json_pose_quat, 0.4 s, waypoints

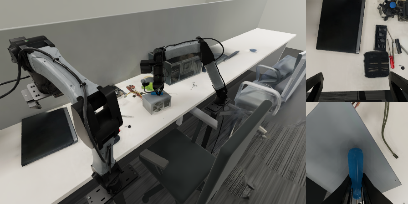R 261 -86 97, -2 -2 -100, 72 -70 0, 16. L 276 440 297, 46 -1 -89, 0 -100 1, 98. Camera -318 469 647, 59 -52 -61, -66 -75 0
{"right": {"position": [0.261, -0.086, 0.097], "rotation": [0.004, 0.921, 0.390, -0.010], "gripper": 0.016}, "left": {"position": [0.276, 0.440, 0.297], "rotation": [0.007, 0.972, 0.001, 0.235], "gripper": 0.098}}

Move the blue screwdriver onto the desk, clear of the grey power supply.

{"right": {"position": [0.268, -0.081, 0.109], "rotation": [0.003, 0.920, 0.391, -0.007], "gripper": 0.000}}
